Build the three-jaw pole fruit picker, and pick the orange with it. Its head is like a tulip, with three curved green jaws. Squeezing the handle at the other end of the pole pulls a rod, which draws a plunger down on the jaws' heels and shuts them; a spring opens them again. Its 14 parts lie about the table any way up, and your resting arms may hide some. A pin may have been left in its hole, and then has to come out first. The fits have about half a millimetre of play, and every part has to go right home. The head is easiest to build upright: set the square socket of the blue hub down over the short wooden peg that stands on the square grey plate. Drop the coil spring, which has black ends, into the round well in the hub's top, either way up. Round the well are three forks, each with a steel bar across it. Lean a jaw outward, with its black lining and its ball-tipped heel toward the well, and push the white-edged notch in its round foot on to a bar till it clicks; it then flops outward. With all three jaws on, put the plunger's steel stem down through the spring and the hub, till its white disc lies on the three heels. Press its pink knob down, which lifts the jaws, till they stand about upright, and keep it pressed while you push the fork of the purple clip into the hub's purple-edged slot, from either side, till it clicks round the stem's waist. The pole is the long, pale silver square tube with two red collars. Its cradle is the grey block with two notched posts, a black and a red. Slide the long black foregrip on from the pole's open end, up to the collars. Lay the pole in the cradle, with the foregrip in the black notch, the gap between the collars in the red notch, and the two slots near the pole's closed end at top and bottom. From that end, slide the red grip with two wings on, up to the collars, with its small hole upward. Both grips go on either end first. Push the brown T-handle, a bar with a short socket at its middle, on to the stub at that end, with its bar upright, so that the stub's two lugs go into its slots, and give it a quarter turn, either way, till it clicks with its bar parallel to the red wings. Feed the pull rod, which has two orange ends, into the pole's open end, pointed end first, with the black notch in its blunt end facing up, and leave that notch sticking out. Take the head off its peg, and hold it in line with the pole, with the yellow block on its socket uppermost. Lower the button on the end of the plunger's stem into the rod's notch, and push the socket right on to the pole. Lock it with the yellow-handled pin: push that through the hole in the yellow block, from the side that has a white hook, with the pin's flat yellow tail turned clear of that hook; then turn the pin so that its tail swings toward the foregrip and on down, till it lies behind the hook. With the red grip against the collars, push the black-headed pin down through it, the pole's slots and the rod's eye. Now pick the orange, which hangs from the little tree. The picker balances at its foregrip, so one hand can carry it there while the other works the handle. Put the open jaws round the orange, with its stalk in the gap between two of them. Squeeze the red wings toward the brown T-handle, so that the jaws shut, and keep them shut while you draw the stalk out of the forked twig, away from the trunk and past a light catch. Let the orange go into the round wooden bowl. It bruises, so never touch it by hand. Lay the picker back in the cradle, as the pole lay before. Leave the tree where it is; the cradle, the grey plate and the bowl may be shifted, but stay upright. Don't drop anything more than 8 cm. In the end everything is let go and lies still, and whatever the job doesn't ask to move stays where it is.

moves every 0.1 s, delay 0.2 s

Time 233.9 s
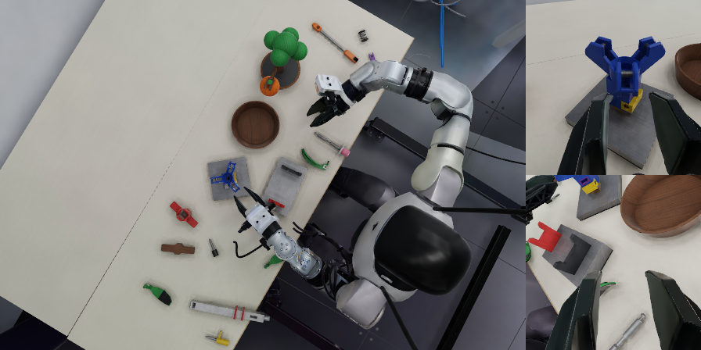C588 R531748297429551452486557581032e602712300 L488750253437525574576497565025e548752190

R519505532508521495500e520491492 L499497500
R520506533508521495500e518493492 L499497499
R520505534508521496500 L499497499
R519503535510521496500 L499497500
R520504535509521495500
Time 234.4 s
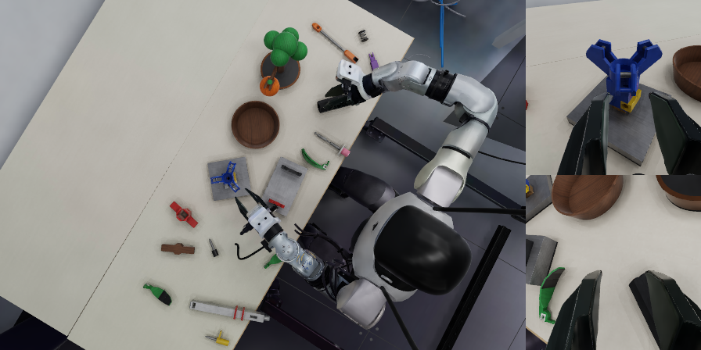C588 R542753310425563481518548586032e612707297 L489749253437524574576497565025e549752189

R520504535509521495500
R521505535509521495500e511508493
R523506535509521494500e511514493
R525507535509520492500
R528510536510520490500
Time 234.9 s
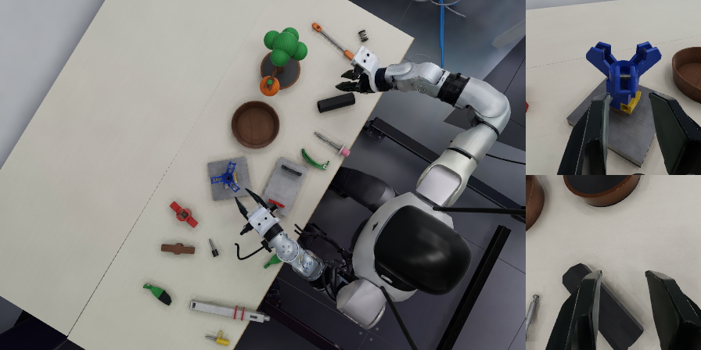C588 R552756324429569515551535579032e617706294 L489749253437524574576497565025e549752189

R530512536509522491500
R531512536509522492500
R531513535508522491500e501517496
R523509523505515493500e500515497
R522509520505513493500
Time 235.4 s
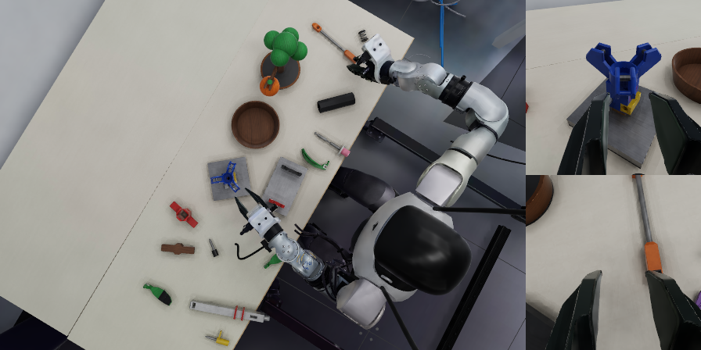C588 R560760337444572541573521565032e619710292 L489749253437523574576497565025e549752189

R523507521506512492500
R522507522506513493500
R518507515504509494500
R517507512503508495500
R516506512503508495500
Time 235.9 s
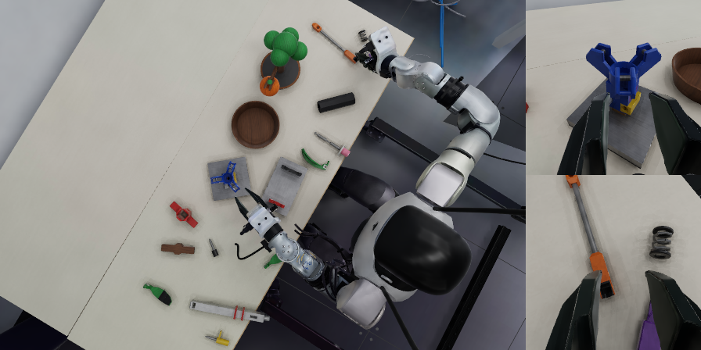C588 R567762345458572555585511551032e618715292 L489749253437523574576497565025e549752189

R515505512503508496500
R514505510502506496500
R514505509502506496500
R513504509502505495500e499507499
R513504508503505496500
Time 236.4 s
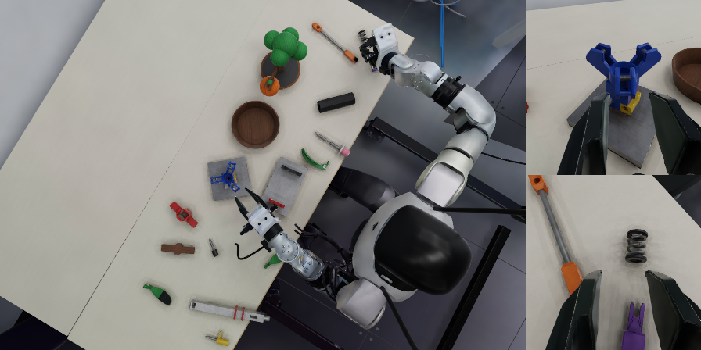C588 R570764349465572560590508543032e616717292 L489749253437523574576497565025e549752189

R513503508502505496500
R511500507502504496500
R509501504502502497500
R508502501501501497500
R508502501
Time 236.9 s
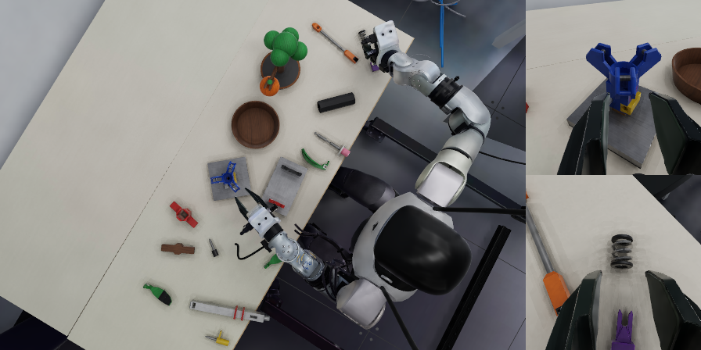C588 R572765352470571563592505538032e615720292 L489749253437523574576497565025e549752189

R506501501
R506501501
R505500501
R503500501
hold
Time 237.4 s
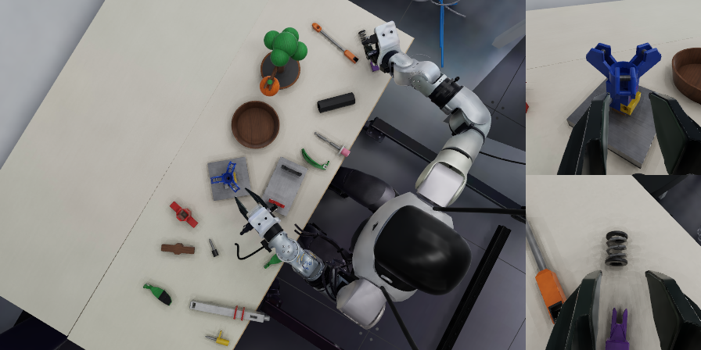C588 R573765352472572564593503538032e616720292 L489749253437523574576497565025e549752189

hold
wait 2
R497502501502501500500
R494504501504503501500
R492508504503502501500
R494511505
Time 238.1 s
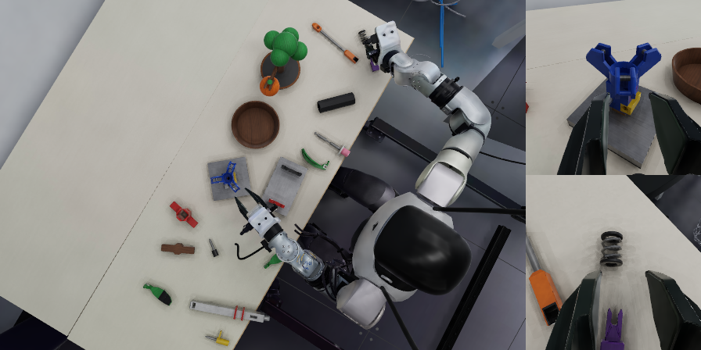C588 R573765353473570566593502536032e615720292 L489749253437523574576497565025e549752189

R498511508
R501510504
R501509503
R499508503
R497509504
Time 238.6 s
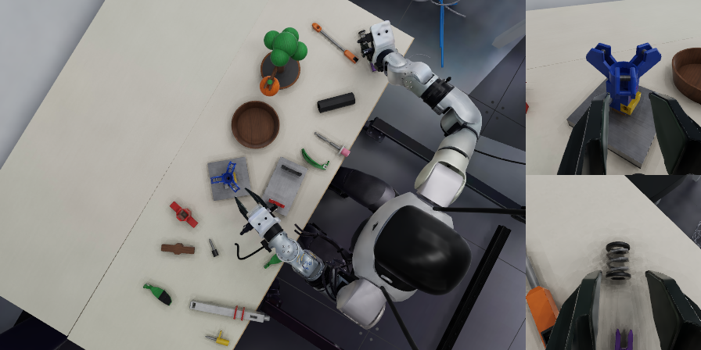C588 R571768355474569567594501535032e612723293 L489749253437523574576497565025e549752189

R498509504
R499509504
R500507502
R499505500
R499503498499500500476
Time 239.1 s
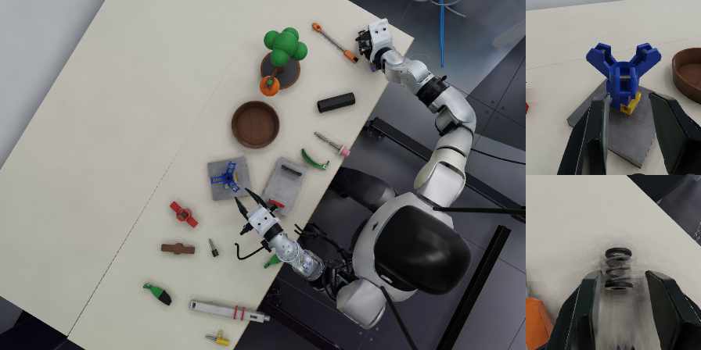C588 R571770357474569567594501535032e610724293 L489749253437523574576497565025e549752189

R498503498499500501476
R498503498499500501487
R498503498499500501491
R499502498499500500491
R500502498499500500491
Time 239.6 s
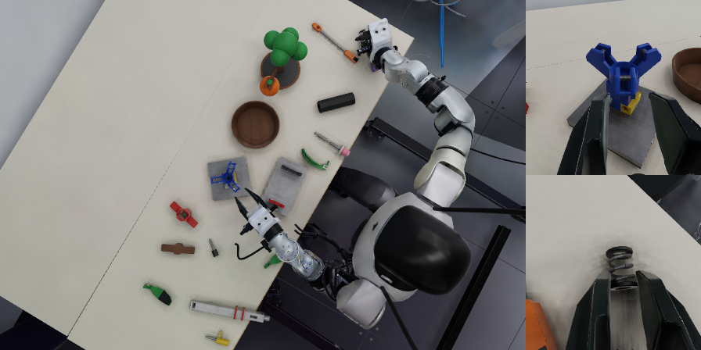C588 R570771357474569568594502535019e609725293 L489749253437523574576497565025e549752189

R500502499
R500502499
R500502499
R500502499
R500502499
R500502499
R500502499
R500502499
R498490497501498499490 L493499487
R496478496501497499490 L486497475
R490477494505492498490 L481495466
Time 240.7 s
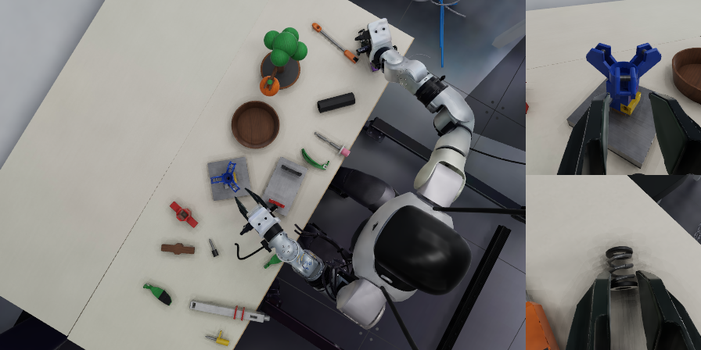C588 R570771357474569567594502535019e609724294 L489749252437523574576497565025e549752188

R484478498509490499490 L480495464
R483484498511488498490 L480496464
R481485497514485497490 L480497464
R478486494515483497490 L480497463
R475484491517481497490 L486498475
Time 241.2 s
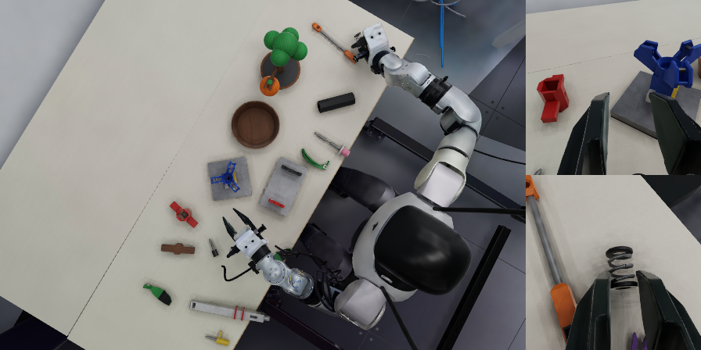C588 R566767353468567567588496547018e612722293 L481747239438523575576498564025e545751182

R474483490517481497490 L493500487
R474482488517481497490 L498501495
R474481488517481498490 L498500497
R476481487517480498490 L499501497
R476481485517480498490 L499501497
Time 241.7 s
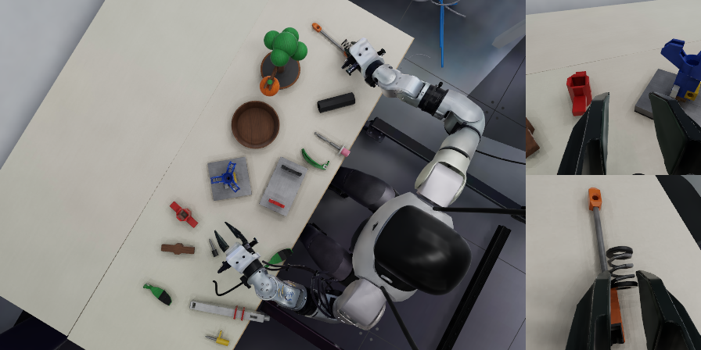C588 R557764347453557568572481566018e613722292 L477746232438523575576497565025e543749178

R477481484518480497490 L499501498
R477482483517480497490
R479483483517480498490
R480483482517480498490
R480484481517480498490
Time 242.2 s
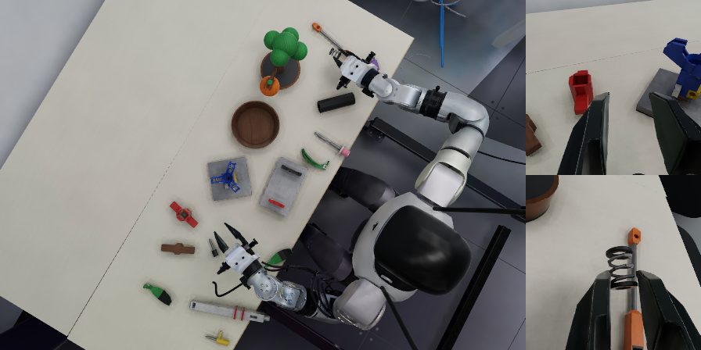C588 R548760340437546563550462578018e614720293 L476746231437523574576496565025e543749178

R480484480517480498490
R480484479516480498490
R480483479516480499490
R480484478516480499490
R480484477517480499490
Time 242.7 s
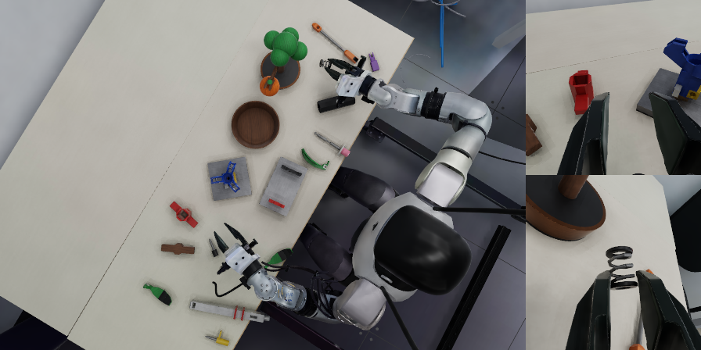C588 R542756332423538552525443578018e614719293 L476746231437523574576496565025e543749178

R479484477517480499490
R479485477517480499490
R479486476517480499490
R480487477517481499490
R481489479516482499490
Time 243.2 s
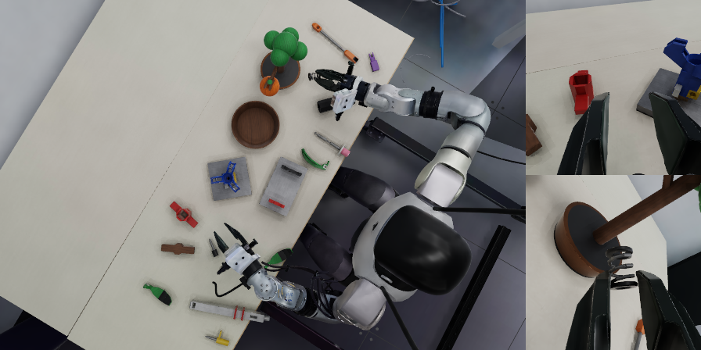C588 R534752323412531536502426567018e613718294 L476746231437523574576496565025e543749178

R484490482514485499490
R487492485512488499490
R491494490507492500490e498504500
R492493491506493500490
R492491493506493501490
